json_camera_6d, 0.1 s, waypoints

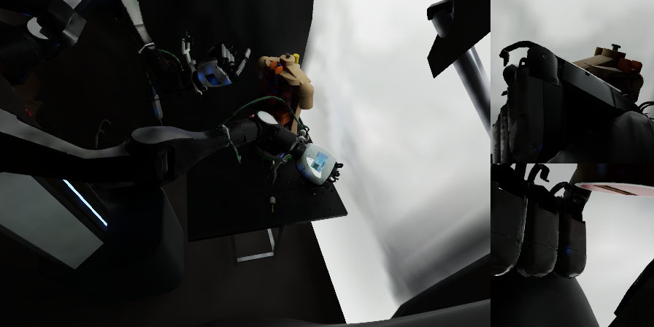R 207 19 747, 54 -22 81, -77 -51 38, 62, tips 48 123 77, 53 36 82, 28 80 14, 41 79 -2, 54 79 -14. L -32 -350 782, 70 -43 57, 70 27 -66, 76, tips 35 -126 76, 36 -24 80, 23 -73 15, 37 -72 0, 52 -72 -12. Camera 630, -2 -65 -76
{"right": {"position": [0.207, 0.019, 0.747], "rotation": [-0.328, 0.835, 0.442, -0.774, -0.506, 0.380], "gripper": 0.062, "thumb": [0.048, 0.123, 0.077], "index": [0.053, 0.036, 0.082], "middle": [0.028, 0.080, 0.014], "ring": [0.041, 0.079, -0.002], "little": [0.054, 0.079, -0.014]}, "left": {"position": [-0.032, -0.350, 0.782], "rotation": [-0.130, -0.859, -0.495, 0.702, 0.273, -0.658], "gripper": 0.076, "thumb": [0.035, -0.126, 0.076], "index": [0.036, -0.024, 0.080], "middle": [0.023, -0.073, 0.015], "ring": [0.037, -0.072, 0.000], "little": [0.052, -0.072, -0.012]}}

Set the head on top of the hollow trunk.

{"right": {"position": [0.203, 0.005, 0.720], "rotation": [-0.327, 0.831, 0.449, -0.767, -0.511, 0.388], "gripper": 0.045, "thumb": [0.048, 0.123, 0.077], "index": [0.053, 0.036, 0.082], "middle": [0.028, 0.080, 0.014], "ring": [0.041, 0.079, -0.002], "little": [0.054, 0.079, -0.014]}, "left": {"position": [-0.032, -0.350, 0.783], "rotation": [-0.128, -0.863, -0.488, 0.695, 0.273, -0.665], "gripper": 0.081, "thumb": [0.035, -0.125, 0.076], "index": [0.037, -0.026, 0.080], "middle": [0.023, -0.073, 0.015], "ring": [0.037, -0.072, 0.000], "little": [0.053, -0.072, -0.012]}}
